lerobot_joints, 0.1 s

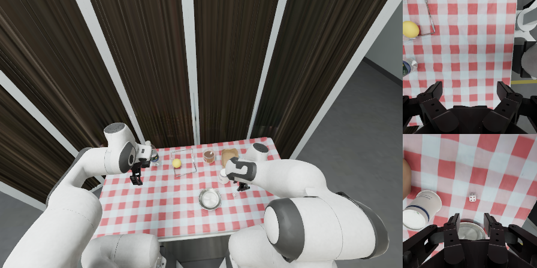R joints 9 -20 -15 -168 10 144 18, 314 -242 128, -6 20 -98, -97 -25 1, 40. L joints -1 -41 0 -155 -1 112 45, 321 245 300, -3 -1 -100, -100 1 3, 85. Camera -113 -42 1066, 66 -2 -75, -6 -100 -3
{"right_j1.pos": 9.4, "right_j2.pos": -20.4, "right_j3.pos": -14.9, "right_j4.pos": -167.9, "right_j5.pos": 10.2, "right_j6.pos": 143.7, "right_j7.pos": 17.8, "right_grip.pos": 47, "left_j1.pos": -0.9, "left_j2.pos": -40.8, "left_j3.pos": 0.4, "left_j4.pos": -154.7, "left_j5.pos": -0.6, "left_j6.pos": 112.2, "left_j7.pos": 45.3, "left_grip.pos": 100}

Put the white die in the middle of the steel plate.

{"right_j1.pos": 13.5, "right_j2.pos": -13.3, "right_j3.pos": -18.2, "right_j4.pos": -167.6, "right_j5.pos": 16.7, "right_j6.pos": 148.9, "right_j7.pos": 9.7, "right_grip.pos": 47, "left_j1.pos": -0.9, "left_j2.pos": -40.8, "left_j3.pos": 0.4, "left_j4.pos": -154.7, "left_j5.pos": -0.6, "left_j6.pos": 112.2, "left_j7.pos": 45.3, "left_grip.pos": 100}
